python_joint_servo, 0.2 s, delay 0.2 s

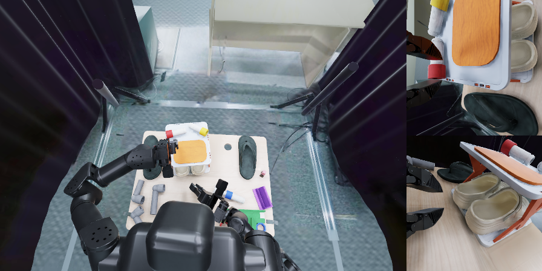R joints 18 -32 32 -127 -78 19 -28, 306 1 88, 58 59 -56, 0 -69 -72, 29. L joints -53 44 -56 -117 -61 -25 -87, 496 139 230, 60 7 -80, -14 99 -2, 38. Camera 58 -46 1233, 44 1 -90, 5 -100 1
right.servo_j([0.310, -0.564, 0.561, -2.215, -1.358, 0.331, -0.491])
right.gripper.move(0.029)
left.servo_j([-0.917, 0.774, -0.986, -2.034, -1.063, -0.440, -1.523])
left.gripper.move(0.038)

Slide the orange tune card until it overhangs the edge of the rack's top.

right.servo_j([0.322, -0.597, 0.462, -2.132, -1.681, 0.383, -0.353])
right.gripper.move(0.030)
left.servo_j([-0.986, 0.608, -1.032, -1.846, -1.048, -0.462, -1.542])
left.gripper.move(0.040)
